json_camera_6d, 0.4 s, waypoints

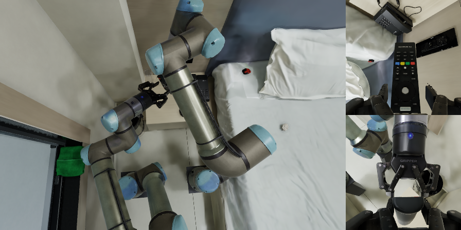R -38 -157 767, -31 56 77, -76 -64 16, 47. L -48 -130 843, 60 -52 61, -74 -65 17, 63. Camera 1568, 3 -29 -96
{"right": {"position": [-0.038, -0.157, 0.767], "rotation": [-0.576, 0.534, -0.619, -0.756, -0.636, 0.155], "gripper": 0.047}, "left": {"position": [-0.048, -0.130, 0.843], "rotation": [-0.306, 0.553, 0.775, -0.740, -0.650, 0.172], "gripper": 0.063}}

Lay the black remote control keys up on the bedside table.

{"right": {"position": [-0.038, -0.157, 0.767], "rotation": [-0.577, 0.534, -0.618, -0.756, -0.636, 0.156], "gripper": 0.006}, "left": {"position": [-0.034, -0.141, 0.857], "rotation": [-0.306, 0.554, 0.774, -0.740, -0.650, 0.173], "gripper": 0.063}}
